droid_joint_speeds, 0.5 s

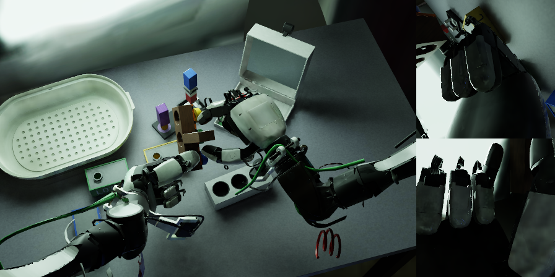R joints -37 -73 42 42 81 -89, 432 1 183, 30 93 -20, -85 17 -49, 37, tips 41 104 69, 45 41 75, 24 75 5, 38 73 -10, 51 70 -25. L joints 37 -61 48 69 36 -131, 427 40 121, 62 -77 16, 50 23 -83, 37, tips 34 -100 76, 37 -37 79, 22 -73 12, 37 -72 -1, 51 -71 -14. Camera -18 164 1008, 46 -17 -87, -35 -94 0

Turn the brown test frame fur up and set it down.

[0.02, -0.03, 0.00, 0.02, 0.01, -0.04, 0.65, 0.000, 0.000, 0.000, 0.000, 0.000, 0.000, 0.000, 0.000, 0.000, 0.000, 0.000, 0.000, 0.000, 0.000, 0.000, 0.00, 0.00, 0.00, 0.00, 0.00, 0.00, 0.80, 0.000, 0.000, 0.000, 0.000, 0.000, 0.000, 0.000, 0.000, 0.000, 0.000, 0.000, 0.000, 0.000, 0.000, 0.000]
